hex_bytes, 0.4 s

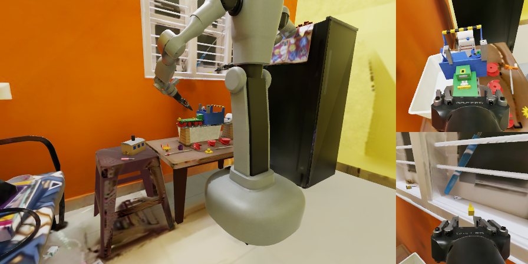R 167 -133 1798, -91 30 30, 31 -1 95, 32. L -60 169 1376, 59 64 49, 53 16 -84, 59. Camera 450, 0 25 97, 100 -1 0

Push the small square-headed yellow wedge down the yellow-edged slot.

7F088F80F7AF857820AD6800800800800800800698
